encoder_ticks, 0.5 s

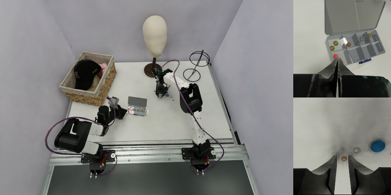R joints 25 134 112 -59 6 35, 419 -102 15, 19 -3 -98, -16 -99 0, 21. L joints -16 83 10 53 22 -15, 289 149 40, 74 -59 -32, -48 -80 36, 0. Camera -170 16 945, 53 -1 -85, -3 -100 0
2335,3570,3317,1376,2119,2441,21,1867,2991,2158,2654,2295,1875,0

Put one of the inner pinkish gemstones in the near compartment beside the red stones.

2334,3569,3309,1380,2117,2441,0,1872,2996,2152,2622,2306,1873,0
